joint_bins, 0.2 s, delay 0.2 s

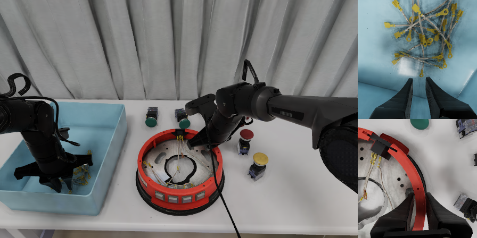R joints 24 124 -90 -1 42 -5, 452 -102 62, 32 12 -94, 47 -88 5, 18. L joints -5 113 -69 -1 55 -21, 341 265 38, -5 1 -100, 26 -97 -2, 19. Camera -2 -16 552, 75 0 -66, -1 -100 -1

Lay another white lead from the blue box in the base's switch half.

128 128 128 128 128 128 32 128 128 129 128 127 128 50
